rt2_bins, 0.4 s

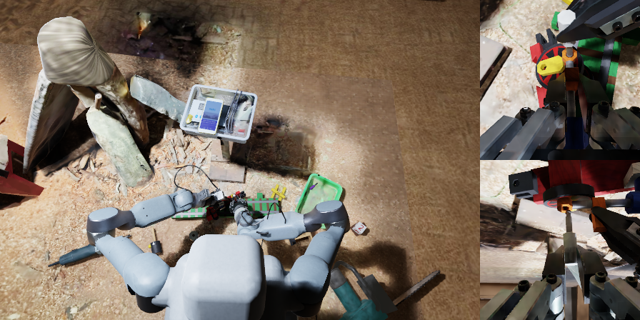R 419 11 177, 69 25 -68, -34 94 0, 12. L 407 39 146, 22 -67 -71, -95 -32 1, 11. Camera 25 -30 1568, 40 1 -92, 3 -100 0

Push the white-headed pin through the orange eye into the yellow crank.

0 128 128 128 128 128 128 255 123 126 128 129 128 107 255
